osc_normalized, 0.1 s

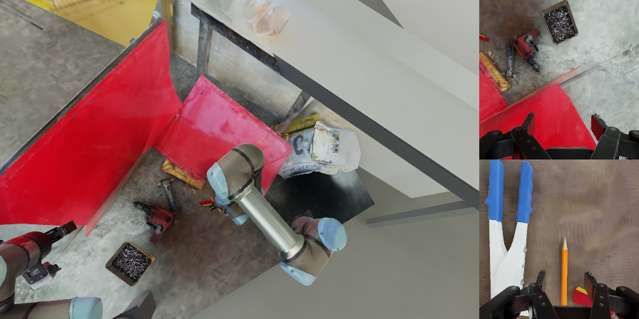R 309 -156 40, 0 0 -100, -18 98 0, 56. L 395 409 636, 28 1 -96, -11 99 -2, 77. Camera 228 62 1422, 20 -32 -93, -43 -88 21

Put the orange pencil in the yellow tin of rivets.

[-0.004, 0.000, -0.033, 0.004, -0.002, 0.000, 0.27, 0.000, 0.000, 0.000, 0.000, 0.000, 0.000, -0.77]
